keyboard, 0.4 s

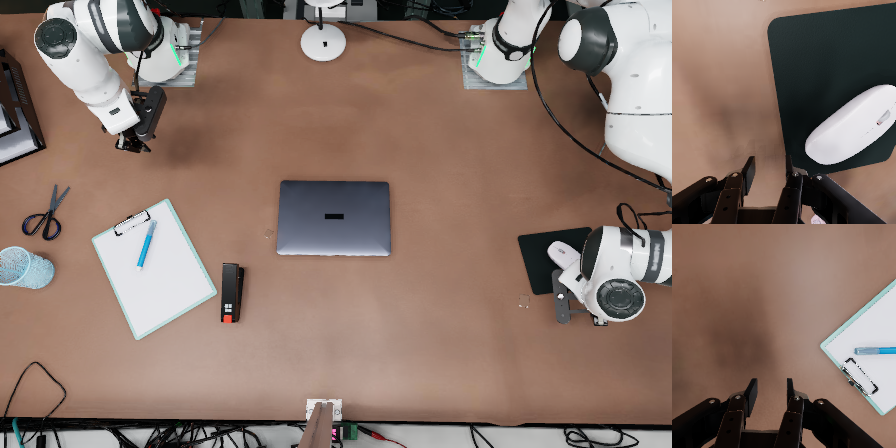R -471 886 510, 0 100 0, -20 0 -98, 37. L 646 1012 145, 43 89 14, -2 -15 99, 37. Camera 1039, 0 95 31, 100 0 0

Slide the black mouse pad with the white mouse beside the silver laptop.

R> a1 r2 L> a2 f8 w3
